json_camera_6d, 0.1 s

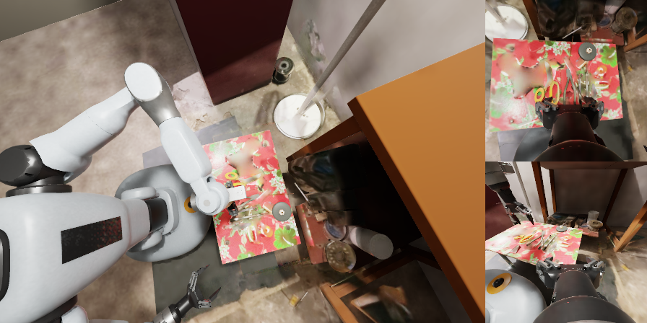R -119 501 685, 70 -31 64, 50 86 -13, 102. L -33 176 741, 19 24 95, 20 94 -28, 102. Camera 888, 0 -15 -99
{"right": {"position": [-0.119, 0.501, 0.685], "rotation": [0.512, -0.407, -0.757, 0.495, 0.859, -0.127], "gripper": 0.102}, "left": {"position": [-0.033, 0.176, 0.741], "rotation": [0.961, -0.246, -0.128, 0.204, 0.939, -0.276], "gripper": 0.102}}

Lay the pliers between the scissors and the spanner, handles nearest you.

{"right": {"position": [-0.119, 0.501, 0.685], "rotation": [0.512, -0.407, -0.757, 0.495, 0.859, -0.127], "gripper": 0.102}, "left": {"position": [-0.036, 0.178, 0.741], "rotation": [0.963, -0.241, -0.124, 0.200, 0.940, -0.276], "gripper": 0.102}}
